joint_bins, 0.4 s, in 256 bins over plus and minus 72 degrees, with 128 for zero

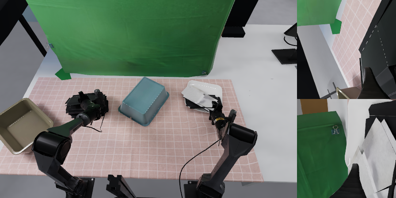R joints -26 114 -42 -30 -50 104, 444 -416 67, 93 -2 -37, -37 2 -93, 59. L joints -17 98 -55 79 47 -20, 418 337 144, 63 56 -54, -46 -28 -84, 30. Camera -101 -39 941, 56 1 -83, 2 -100 0

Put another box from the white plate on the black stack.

128 130 129 129 123 127 102 123 122 127 100 132 150 77
